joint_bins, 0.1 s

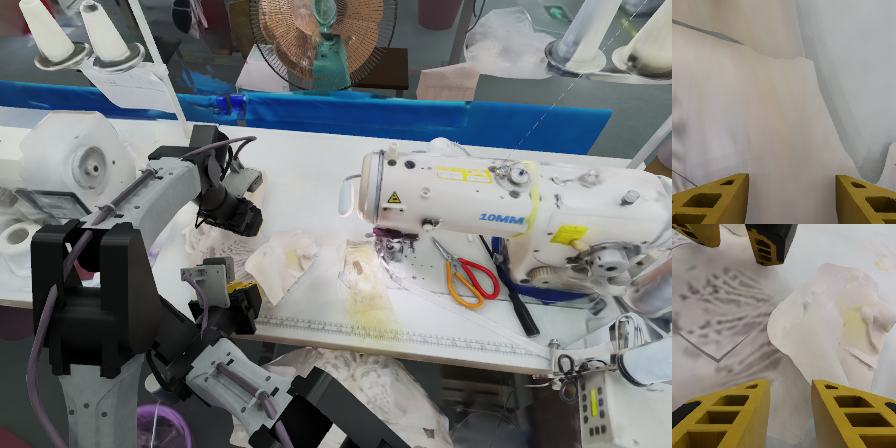R joints 61 143 105 -15 57 31, 388 196 49, 89 -11 -44, 1 -96 27, 20. L joints 4 138 116 -53 9 16, 530 242 39, 28 -12 -95, -24 -97 6, 42. Camera 94 -8 670, 59 7 -80, 13 -99 0

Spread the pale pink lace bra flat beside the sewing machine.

128 130 134 121 129 117 79 128 128 128 128 128 128 115
